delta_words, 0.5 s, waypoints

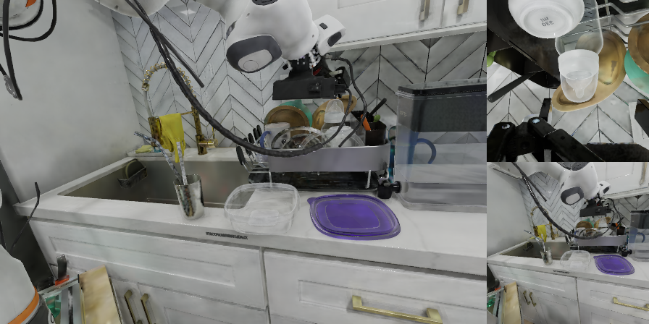R 221 69 691, 47 60 65, -80 -3 60, 84. Camera 557, -4 33 94, 99 11 0

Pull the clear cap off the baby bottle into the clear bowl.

R right 14 down 11 away 13 tipnear 2 close 1
